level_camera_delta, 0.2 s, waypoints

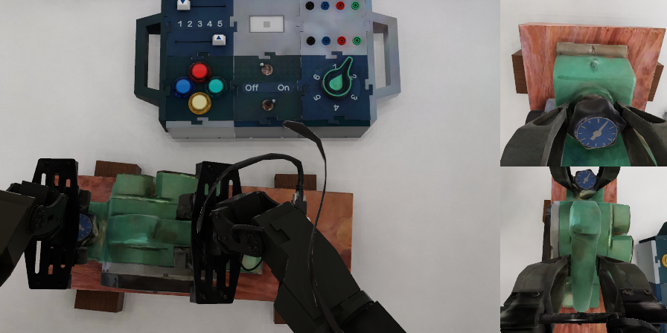R -81 713 44, -49 87 3, 5 -1 100, 31. L -220 761 53, 1 100 0, 5 -1 100, 39. Camera 907, 0 98 17, 100 0 0

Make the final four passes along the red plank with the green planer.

R532482507505502504469 L541489503503501498461
